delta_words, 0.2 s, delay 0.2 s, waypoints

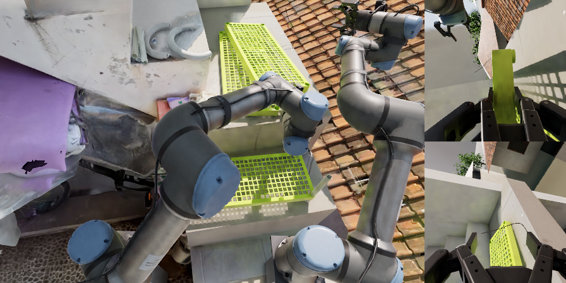R 525 574 1059, -59 28 76, 32 94 -10, 75. L 311 676 720, 19 14 97, -14 98 -12, 32. Camera 1019, 0 82 57, 100 0 0

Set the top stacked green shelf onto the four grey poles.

R right 0 tipaway 0 close 1 L left 4 up 2 near 2 tipaway 0 close 32
